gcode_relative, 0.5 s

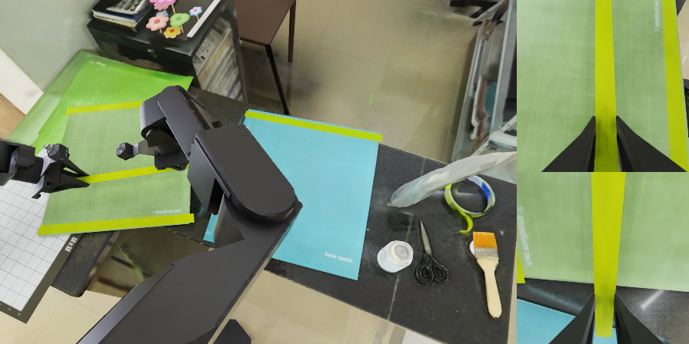R 488 -165 56, 0 1 -100, 97 22 0, 18. L 441 53 53, 13 -60 -79, -98 -21 -1, 18. Camera 148 -394 721, 44 7 -90, 5 -100 -5

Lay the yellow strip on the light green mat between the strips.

T1 G91 G1 X0.6 Y1.6 Z-0.3 A0.0 B0.0 C0.0 S13.4
T2 G91 G1 X0.3 Y1.2 Z-0.3 A0.0 B-0.1 C0.2 S15.6
